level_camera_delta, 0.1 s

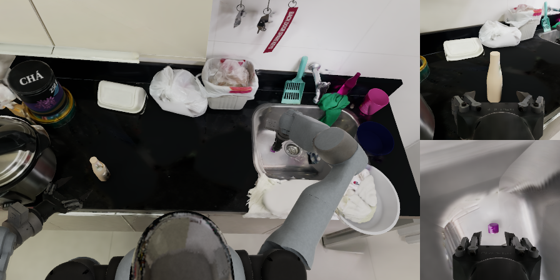R 430 1210 592, 9 98 15, 31 -17 93, 47. L -345 965 297, 44 50 74, 86 0 -51, 86. Camera 1296, 9 89 45, 100 -10 0

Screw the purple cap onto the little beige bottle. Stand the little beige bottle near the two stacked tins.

R507519503496495502498 L513513522500500500499
